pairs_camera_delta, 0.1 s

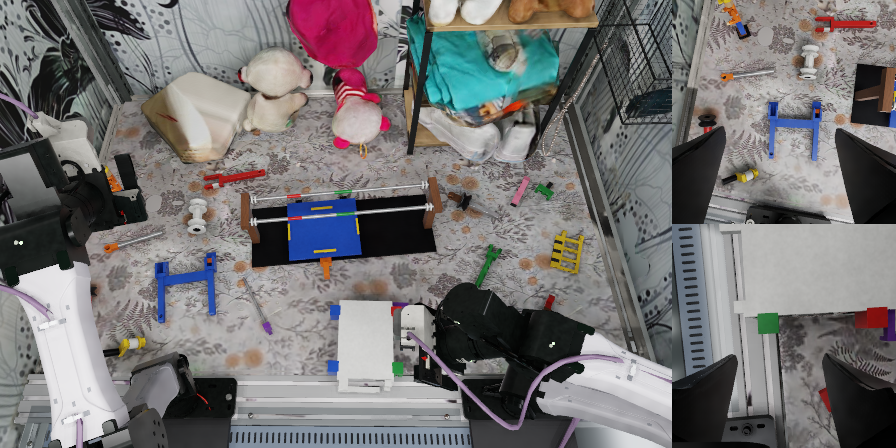R 140 227 835, -70 30 65, 8 -87 48, 70. L -356 -32 775, -12 -36 93, 98 -17 6, 90. Camera 963, -3 -49 -87

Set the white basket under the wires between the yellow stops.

R: position x=-3 y=+22 z=+16 rotation rx=-0.4 ry=+0.3 rz=-2.6 grip=-1 | L: rotation rx=-0.1 ry=+0.0 rz=+0.0
